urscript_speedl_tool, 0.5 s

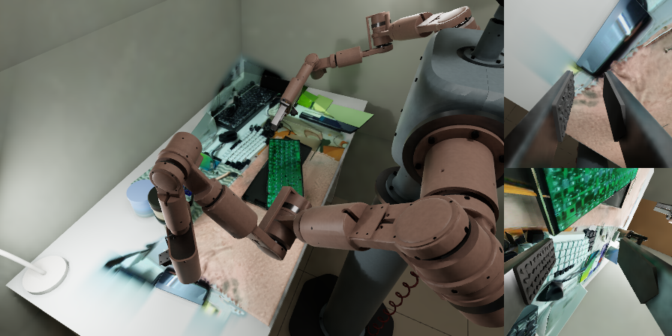R 92 733 1021, -49 51 -70, -2 -81 -58, 60. L -145 695 365, -1 100 0, -28 0 96, 26. Camera 822, 0 69 72, 100 0 0

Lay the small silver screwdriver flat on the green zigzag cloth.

speedl(in_tool([0.002, 0.000, 0.002, 0.00, 0.00, 0.00]), a=5) # right
rq_move(68) # right
speedl(in_tool([0.026, 0.054, -0.010, -0.02, 0.17, 0.15]), a=5) # left
rq_move(180) # left
